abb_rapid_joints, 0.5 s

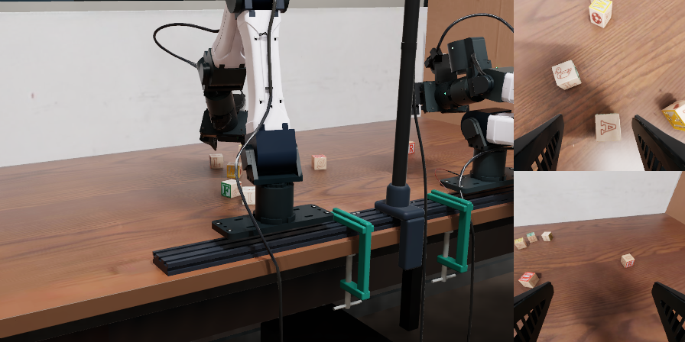R joints 1 2 6 -23 11 5, 222 -279 166, 94 -18 -30, -19 -98 -2, 95. L joints -12 108 58 -3 18 22, 423 104 68, 50 -42 -76, -65 -76 -1, 65. Camera -897 812 408, 83 -49 -26, -51 -86 0
T_ROB_R: MoveAbsJ [1.1,1.6,6.2,-22.9,10.7,4.9], vmax, fine, tool0;
T_ROB_R: g_MoveTo 95.0;
T_ROB_L: MoveAbsJ [-12.0,107.6,57.7,-2.9,17.8,21.9], vmax, fine, tool0;
T_ROB_L: g_MoveTo 65.1;

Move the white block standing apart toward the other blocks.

T_ROB_L: MoveAbsJ [-13.7,107.0,55.3,-2.0,15.3,19.9], vmax, fine, tool0;
T_ROB_L: g_MoveTo 64.5;
